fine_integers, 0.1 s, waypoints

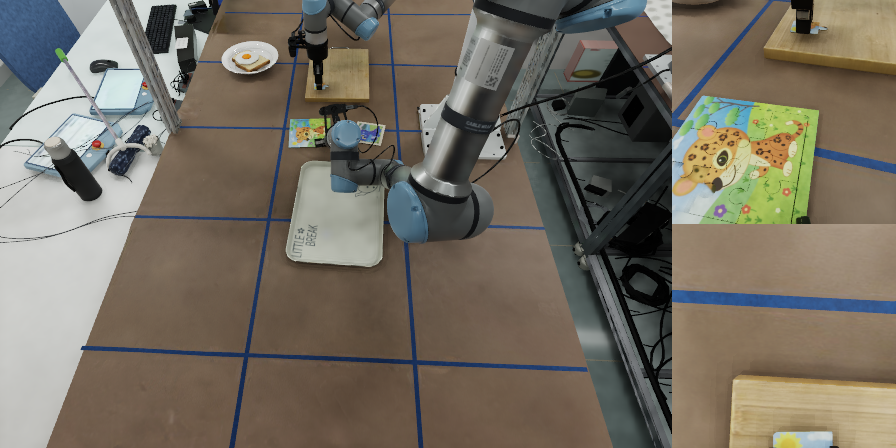R 486 -212 42, 0 0 -100, 6 -100 0, 39. L 432 76 19, 18 -67 -72, -97 -25 -1, 0. Camera 375 1115 984, 3 -59 -81, -100 -3 -1
48638,-21208,4198,31354,971,36,3851,43222,7569,1898,20118,-15683,8222,0

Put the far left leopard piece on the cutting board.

48447,-21904,3463,31372,952,45,2387,43149,7684,1698,20150,-15702,8170,0
